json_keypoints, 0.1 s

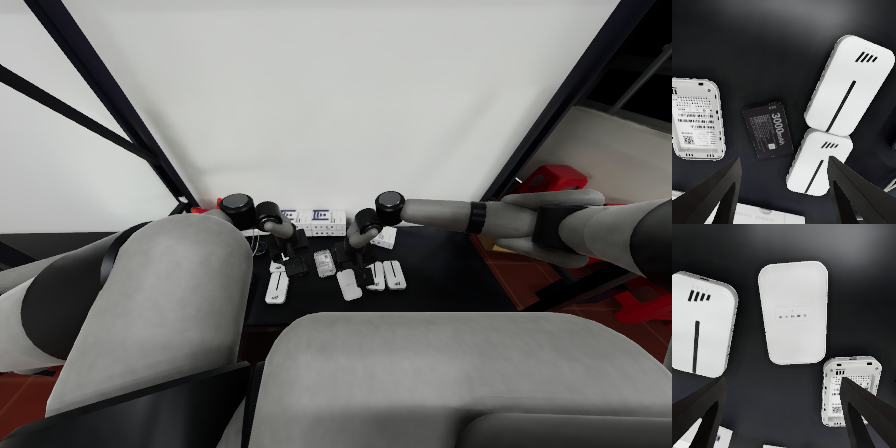R 375 7 98, 1 -2 -100, -20 98 -2, 71. L 386 191 120, -1 1 -100, -34 94 1, 56. Base. Camera 62 62 608, 70 0 -72, 0 -100 0
{"right": {"points": [374.3, 9.0, 218.3, 384.5, -37.6, 99.1, 366.1, 51.9, 97.6]}, "left": {"points": [386.8, 189.9, 240.2, 373.2, 226.8, 120.7, 398.6, 155.6, 119.8]}, "base": [0.0, 0.0, 0.000]}

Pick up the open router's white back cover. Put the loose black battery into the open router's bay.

{"right": {"points": [378.1, 16.5, 187.3, 391.0, -29.0, 67.9, 366.6, 59.6, 66.8]}, "left": {"points": [411.6, 188.3, 211.5, 394.4, 223.6, 91.8, 428.0, 154.4, 91.3]}}
